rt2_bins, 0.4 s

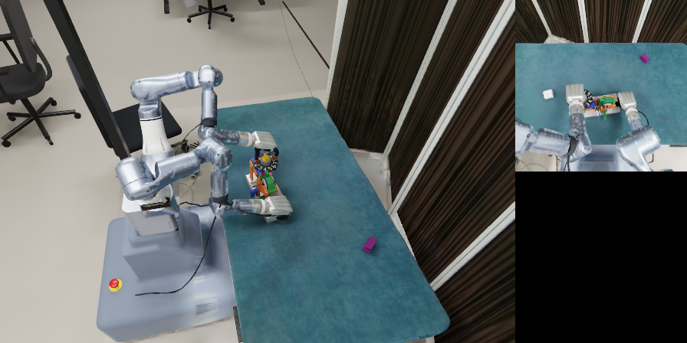R 432 -122 58, -7 48 -88, 98 18 2, 0, tips -16 102 94, -37 109 127, -34 77 77, -48 82 64, -65 80 58. L 431 80 171, 3 -17 -98, 99 17 0, 60, tips -3 88 128, 11 136 149, 13 82 72, 32 78 72, 49 80 66. Camera 225 -829 1142, 12 65 -75, 98 -19 -1

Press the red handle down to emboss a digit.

0 126 131 151 150 137 130 255 128 128 128 128 128 128 128 128 128 128 128 128 128 128 128 128 128 128 128 128 128 92 128 128 128 128 128 128 128 128 128 128 128 128 128 128 128
